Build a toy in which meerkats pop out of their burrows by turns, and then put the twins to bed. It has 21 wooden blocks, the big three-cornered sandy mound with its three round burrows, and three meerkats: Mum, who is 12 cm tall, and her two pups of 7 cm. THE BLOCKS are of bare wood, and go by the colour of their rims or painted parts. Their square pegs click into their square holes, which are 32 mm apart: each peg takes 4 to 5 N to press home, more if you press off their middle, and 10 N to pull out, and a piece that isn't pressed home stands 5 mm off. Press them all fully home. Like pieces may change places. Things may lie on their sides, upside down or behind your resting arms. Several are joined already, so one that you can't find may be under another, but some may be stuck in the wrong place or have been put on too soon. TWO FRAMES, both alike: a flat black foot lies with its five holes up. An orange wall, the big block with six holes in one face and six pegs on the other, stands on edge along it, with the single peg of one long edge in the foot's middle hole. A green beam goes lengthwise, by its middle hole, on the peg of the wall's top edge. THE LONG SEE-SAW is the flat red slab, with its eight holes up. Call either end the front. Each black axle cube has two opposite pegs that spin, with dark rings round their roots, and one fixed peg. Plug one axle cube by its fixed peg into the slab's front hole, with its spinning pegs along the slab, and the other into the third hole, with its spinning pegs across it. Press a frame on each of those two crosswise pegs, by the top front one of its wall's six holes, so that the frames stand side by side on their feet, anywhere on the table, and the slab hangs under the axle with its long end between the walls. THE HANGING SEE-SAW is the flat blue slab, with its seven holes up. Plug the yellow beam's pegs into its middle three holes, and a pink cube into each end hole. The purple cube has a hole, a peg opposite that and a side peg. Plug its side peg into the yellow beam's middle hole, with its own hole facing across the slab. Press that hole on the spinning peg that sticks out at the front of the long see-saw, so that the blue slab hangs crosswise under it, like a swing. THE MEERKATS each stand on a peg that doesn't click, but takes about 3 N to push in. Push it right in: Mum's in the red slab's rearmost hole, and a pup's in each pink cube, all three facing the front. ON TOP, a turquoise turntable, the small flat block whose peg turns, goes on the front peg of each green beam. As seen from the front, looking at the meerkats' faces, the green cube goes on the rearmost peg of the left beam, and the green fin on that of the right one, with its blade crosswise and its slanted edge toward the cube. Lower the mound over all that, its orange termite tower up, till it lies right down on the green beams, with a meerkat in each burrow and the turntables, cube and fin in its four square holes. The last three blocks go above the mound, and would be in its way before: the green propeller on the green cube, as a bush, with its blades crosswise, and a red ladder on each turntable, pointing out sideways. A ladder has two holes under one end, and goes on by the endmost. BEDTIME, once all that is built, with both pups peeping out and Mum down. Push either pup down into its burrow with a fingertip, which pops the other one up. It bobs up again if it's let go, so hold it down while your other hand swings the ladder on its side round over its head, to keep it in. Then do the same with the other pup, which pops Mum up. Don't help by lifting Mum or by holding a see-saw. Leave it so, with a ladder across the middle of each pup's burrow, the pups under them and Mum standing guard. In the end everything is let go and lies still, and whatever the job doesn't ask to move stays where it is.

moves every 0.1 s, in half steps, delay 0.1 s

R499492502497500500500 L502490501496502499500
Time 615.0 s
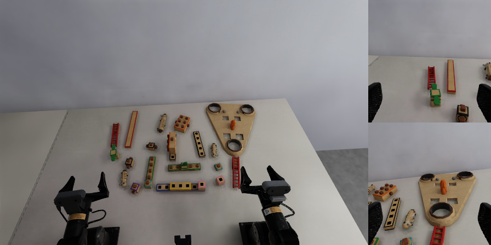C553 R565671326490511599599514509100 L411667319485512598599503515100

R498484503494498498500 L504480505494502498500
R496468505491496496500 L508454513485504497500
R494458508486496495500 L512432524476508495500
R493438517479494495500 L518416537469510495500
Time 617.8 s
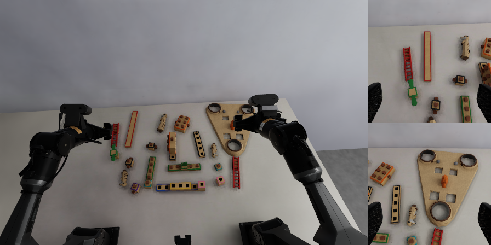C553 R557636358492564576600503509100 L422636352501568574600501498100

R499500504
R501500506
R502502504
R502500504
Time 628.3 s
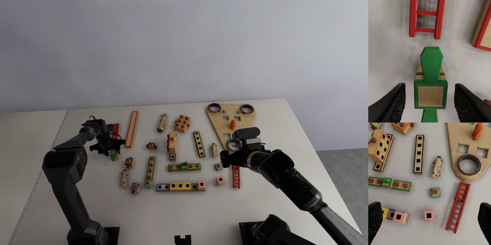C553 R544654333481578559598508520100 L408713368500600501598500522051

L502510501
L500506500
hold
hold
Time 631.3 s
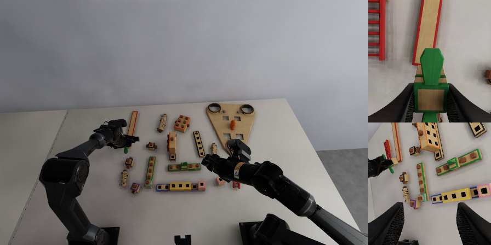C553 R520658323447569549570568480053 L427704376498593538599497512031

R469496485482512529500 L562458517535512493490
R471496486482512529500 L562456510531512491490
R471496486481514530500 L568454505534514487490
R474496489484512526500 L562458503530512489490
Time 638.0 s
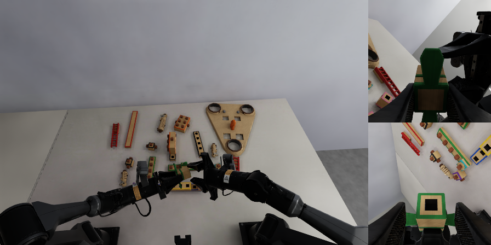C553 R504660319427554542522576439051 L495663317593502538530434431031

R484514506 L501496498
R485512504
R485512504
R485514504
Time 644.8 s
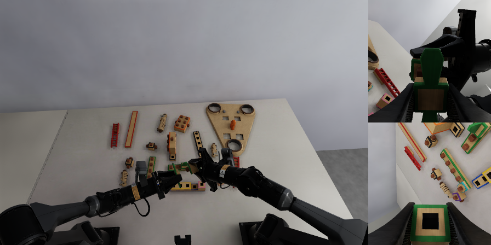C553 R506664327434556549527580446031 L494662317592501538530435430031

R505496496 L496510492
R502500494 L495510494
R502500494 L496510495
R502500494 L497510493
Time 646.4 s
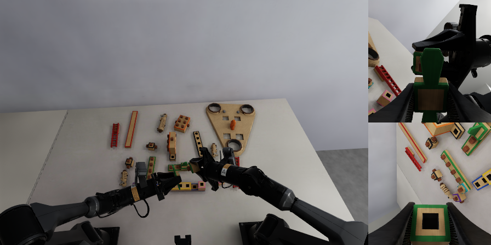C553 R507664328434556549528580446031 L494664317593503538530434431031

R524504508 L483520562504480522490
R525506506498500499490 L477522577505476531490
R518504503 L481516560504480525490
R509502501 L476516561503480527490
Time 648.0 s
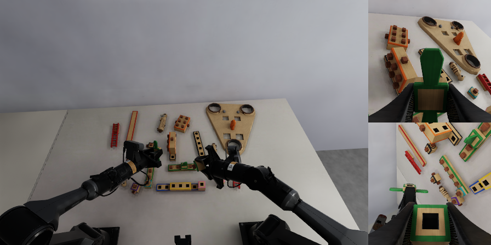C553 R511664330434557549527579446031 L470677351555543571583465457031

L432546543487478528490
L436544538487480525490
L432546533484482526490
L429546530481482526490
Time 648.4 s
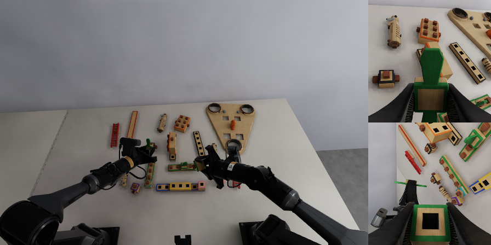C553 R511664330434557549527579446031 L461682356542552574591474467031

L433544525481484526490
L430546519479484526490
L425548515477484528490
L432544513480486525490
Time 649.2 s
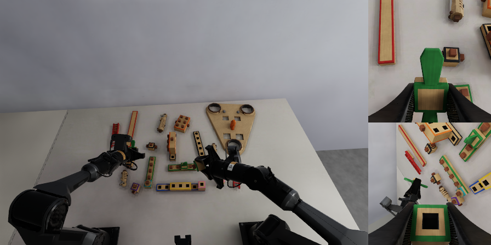C553 R511664330434557549527579446031 L437695361512575565599495488031

L429546486466488517490
L439540486470490515490
L439542478466492513490
L435542471462490512490
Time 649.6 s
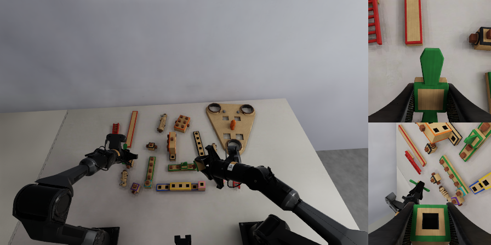C553 R511664330434557549527579446031 L428701360502584554600502493031

L448536473467492511490
L447536464463492508490
L443538456458492507490
L457530464465496504490
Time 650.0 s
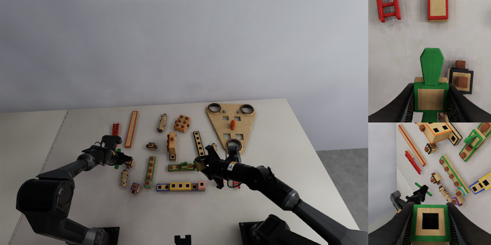C553 R511664330434557549527579446031 L419706356495592540600507497031

L460530456463496500490
L457530450458496497490
L460536442453496493490
L468536442455498490490
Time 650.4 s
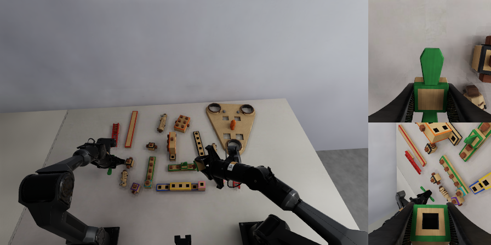C553 R511664330434557549527579446031 L410711349492598518600508499031

L479530453463498490490
L491530471476500492490
L499532484486500495490
L503532490492500497490
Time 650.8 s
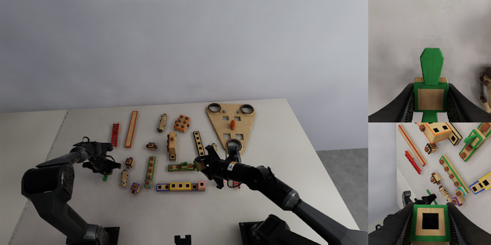C553 R511664330434557549527579446031 L406715343496600502600504498031

L503528492494500498490
L503528492
L504526491494500498490
L503522490494500498490
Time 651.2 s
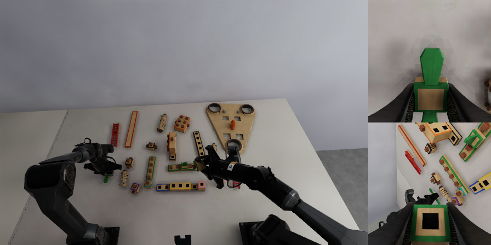C553 R511664330434557549527579446031 L406718343496600501600504498031

L503522490
L503522490
L503520492
L503516492
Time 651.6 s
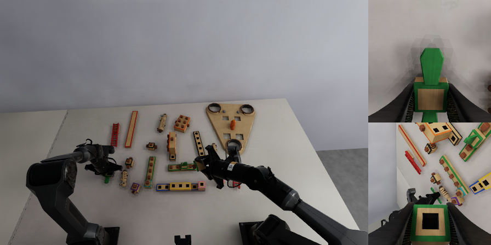C553 R511664330434557549527579446031 L406721343497600501600503498031

L503512490
L503508490
L503508490
L503508490
L503508490
L503508490
L503508490
L503508490
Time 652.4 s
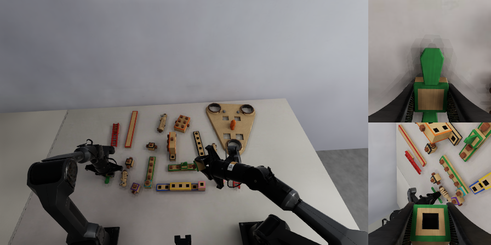C553 R511664330434557549527579446031 L406722343497600501600503498031

L503504492
L502504494
L502504494
L502504494
L502504494
L502504494
L502504494
L501502496
L502502497
L502502497
L502502497
hold
L500502497
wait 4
L501502498498500499520
L501502498498500499520
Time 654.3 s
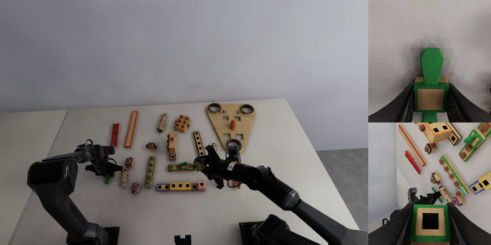C553 R511664330434557549527579446031 L406722343497600500600503498032

L501502498500500500516
hold
hold
hold
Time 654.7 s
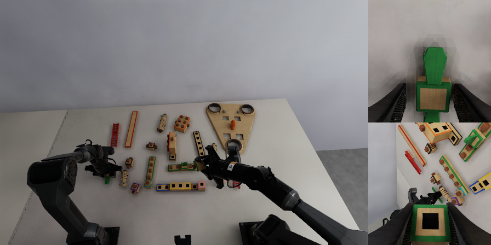C553 R511664330434557549527579446031 L405722343497600500600503499049

hold
L504500498
L504500498
L504500498
L504500498
L504500498
L504500498
L504490498
L504480498
L504458498
L502436501
L511416513507494493500
L520404524517490487500
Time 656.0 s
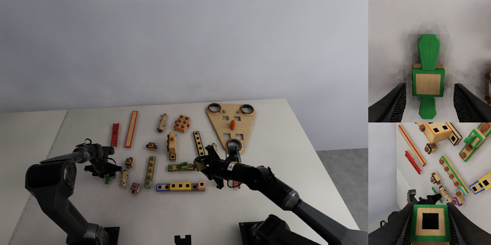C553 R511664330434557549527579446031 L407718340498600497600502498050

L525408528519488484500
R488498503494498501490 L532410528521488481500
R474494506489498505490 L538410530524486478500
R469492509487498505490 L535416530524488478500
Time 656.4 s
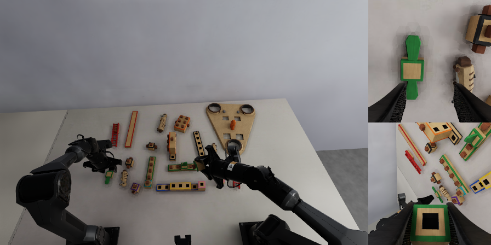C553 R511664330433556549527579445031 L412706343507600504600492504050

R455490515481496509490 L536414528526488477500
R442490515476494510490 L539410528528490475500
R441488514477494511490 L535414527525490479500
R437488516476494512490 L536410526526492477500
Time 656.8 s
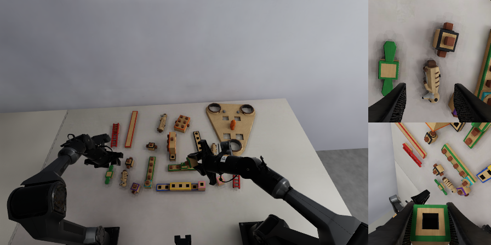C553 R503662332430558541524574438031 L419696345520597515597478509050

R431488517473494513490 L537404524528494475500
R431490517473494513490 L536406521526494477500
R430490516474492516490 L536402518529496477500
R427490516473492517490 L537400517529498477500
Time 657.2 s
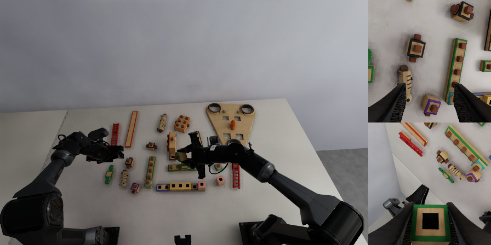C553 R493659336425557532521567429031 L426685348532591525593464510050

R427490516474492516490 L537398514529498477500
R428490517476492517490 L536396511531500478500
R428492517476492517490 L537394507531500478500
R428492517476490517490 L536394504531500478500
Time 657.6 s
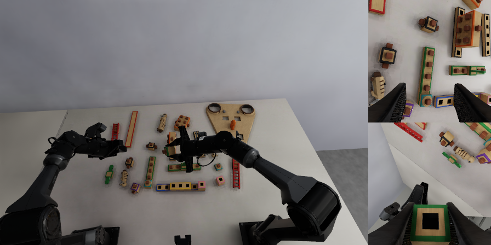C553 R482657340419554523516559421031 L433673349544582536587451506050

R427492516474490519490 L534392500531502478500
R426492518476490520490 L534390497531504478500
R430494516476490520490 L531396495531504481500
R426494521475490521490 L529402491529504484500
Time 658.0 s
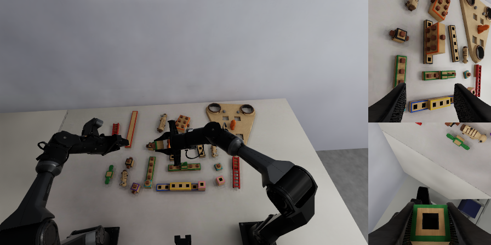C553 R471656345413547513514549414031 L439660348554571545580440499050

R426494521475490524490 L524412490527504487500
R437494516479490522490 L517426493523502489500
R446496513482492519490 L508446496516502494500
R452496512483492517490 L501460498514500498500
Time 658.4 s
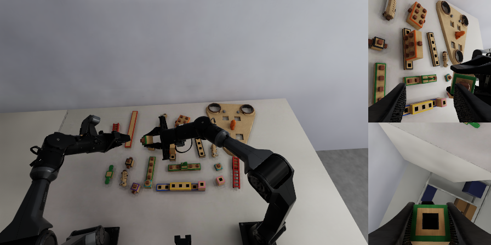C553 R461656350408538505512540409031 L444650347561562550574434492050

R456496510486492517490 L498468499512500501500
R464496506488492513490 L498470499512500501500
R472498502490494510490 L497472498509500501500
R477498501491494509490 L497472498509500501500
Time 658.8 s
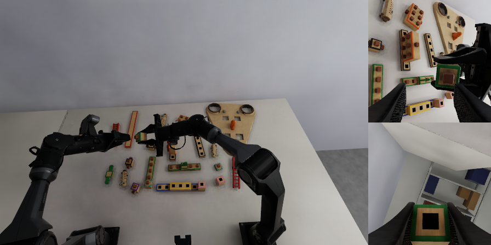C553 R455656353405531500511535407031 L444649347561561550574433491050

R479498502491496509490 L497472500509500501500
R479498502490496510490 L497472500510498503500
R479498502492496511490 L496472499510498503500
R480498500493494510490 L496472499509498501500
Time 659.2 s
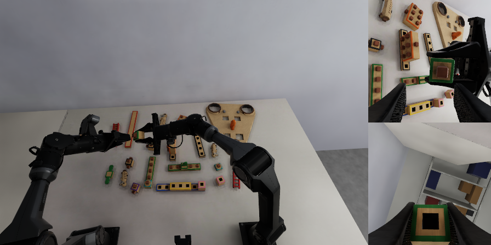C553 R452656354404527499510532406031 L444649347561561550574433491050

R484498498495494506490 L496474499509498501500
R489498495496496505490 L496474499509498501500
R493498493 L496474499509500501500
R493498493 L496474499509500501500
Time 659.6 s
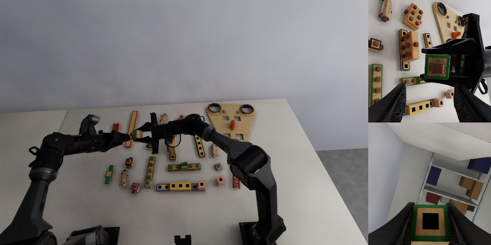C553 R450656356403524498510531405031 L444649347561561550574433491050

R494500491 L497474498509500501500
R496500492 L497474500509498501500
R496500492 L497474500509498501500
R496500492 L496474499509498501500
R496500492 L496474499509500501500
R496502492 L496474499509500501500
R496502492 L496474499509500501500
R495502494 L497474500509498501500
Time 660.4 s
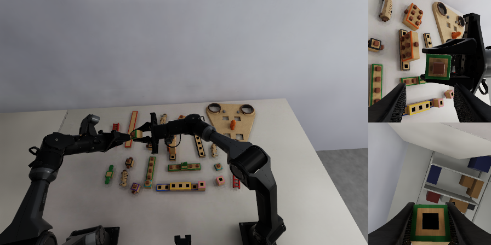C553 R450655355403523497510530405031 L444649347561561550574433491050

R496502495 L496474502509498501500
R496502495 L497474500509498501500
R496502495 L496474499509500501500
R496502495 L496474499509500501500
R496502495 L496474499509500501500
R496500495 L497474500509500501500
R496500495 L497474500510498503500
R496500495 L497474500510498503500
R496500495 L494474501509498501500
R496500495 L496474499509500501500
R498500496 L496474499509500501500
R498500496 L497474500509500501500
L497474500509500501500
L497474500509500501500
L498472503510500503500
L500470507510500503500
L502466511509502501500
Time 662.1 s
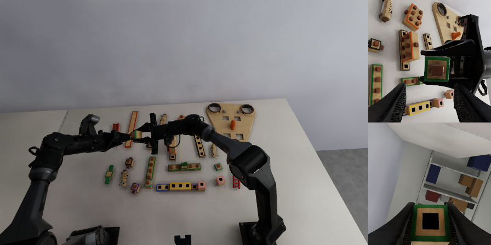C553 R450655355403523496511530405031 L444649347561561551574433491050

L502466514506504502500
L502472511506502502500
L500480507
L504490508
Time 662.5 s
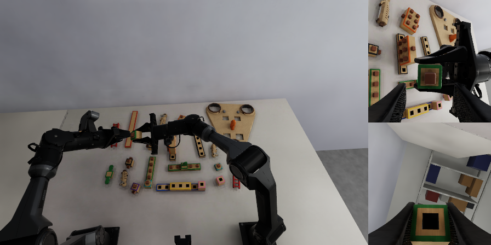C553 R450656355403523496511530405031 L445646349562560551574433489050

L509496511
L514502518
L512506524
L511506523504496501500
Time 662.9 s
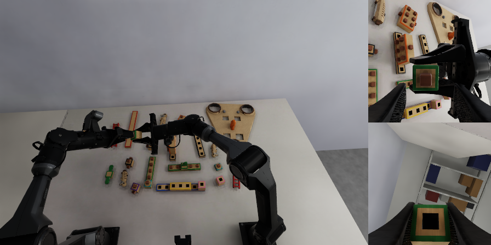C553 R450656355403523496511530405031 L448648350563560549574433487050

L504500518504496501500
L504496515504496501500
L504496515504496501500
L506498516504496501500
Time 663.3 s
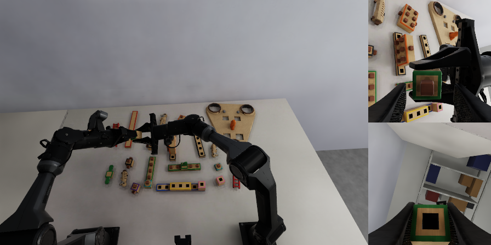C553 R450656355403523496511530405031 L450650352563561549574434488050

L502496514506496499500
L502496514507496500500
L504494515507496500500
L502492514507498500500
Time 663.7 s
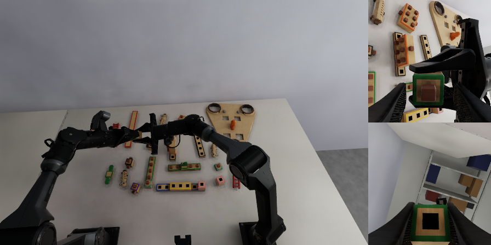C553 R450656355403523496511530405031 L451652353562561549574434488050

L499488512507498500500
L496486509507498500500
L494486508507498500500
L495486506506498502500
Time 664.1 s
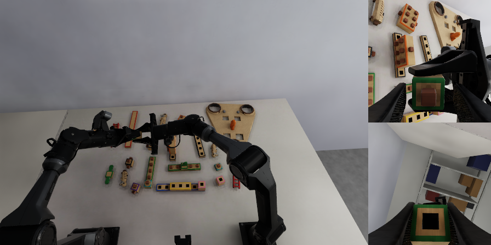C553 R450656355403523496511530405031 L451652353562561549574434488050

L495486506504496501500
L495484506506496499500
L494484508507496500500
L494486508506498502500
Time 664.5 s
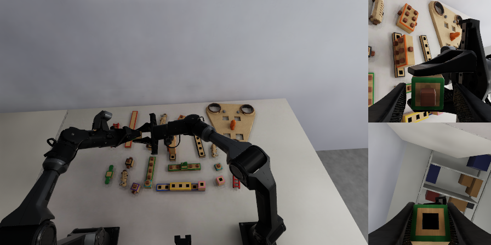C553 R450656355403523496511530405031 L452652353563561549574433488050

L494486508506498502500
L495484506507498500500
L495484506507498500500
L495484506506498502500
L495484506506498502460
L495484506507498500460
L493484507506498502466
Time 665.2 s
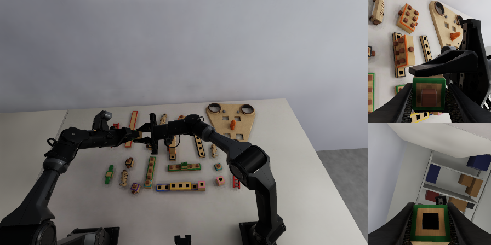C553 R450655355403523496511530405031 L452653353562561549574434488035

L495482506507498500471
L496482505507498500471
L496482505507498500471
L496482505507498500490
L496482505507498500490
L496482505507498500490
L495482506507498500490
L496484505506498499490
L496484505506498499490
L496484505506498499490
L496484505506498499490
L498484506506498499490
L499484504
L499486504
L499486504
L499486504
L499486504
L499486504
L499486504
L499486504
L498488503
L498488503
L499490504
L500490503
L500490503
L500490503
L499490504
L498490503
L499490502
L500492503
L500492503
L500492503
R500502500498500499516 L500492503
R500502500498500499516 L499490502
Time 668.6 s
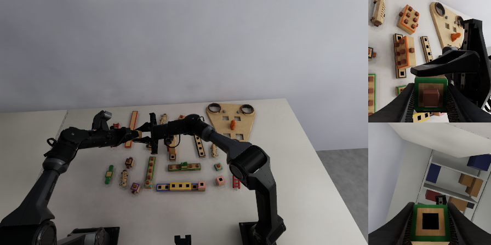C553 R450655355403522496510530405032 L451652354562561550574434488031

R500502500498500499513 L498492503
L498504499
L498508499
L498508499
